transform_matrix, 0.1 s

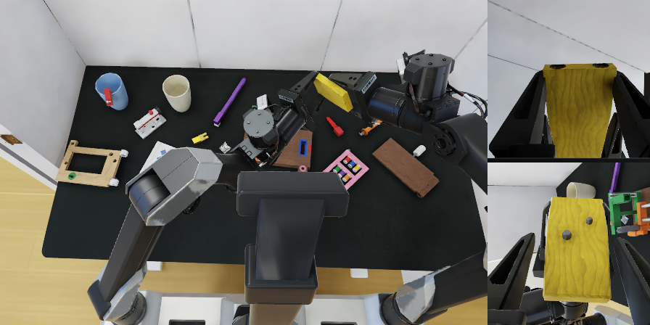R 381 -142 366, 61 63 -48, -21 -45 -87, 72. L 415 -106 335, 77 -63 14, 22 46 86, 56. Camera -30 40 968, 39 1 -92, 1 -100 -1
right matrix: 0.762 -0.215 0.611 0.381 -0.632 -0.452 0.630 -0.142 0.141 -0.866 -0.480 0.366; gripper: 0.072
left matrix: 0.604 0.216 0.767 0.415 0.630 0.460 -0.626 -0.106 -0.488 0.861 0.142 0.335; gripper: 0.056

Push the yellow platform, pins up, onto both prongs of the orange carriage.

right matrix: 0.765 -0.221 0.605 0.386 -0.629 -0.456 0.630 -0.136 0.136 -0.862 -0.488 0.360
left matrix: 0.604 0.216 0.767 0.415 0.630 0.460 -0.626 -0.107 -0.488 0.861 0.142 0.336; gripper: 0.016
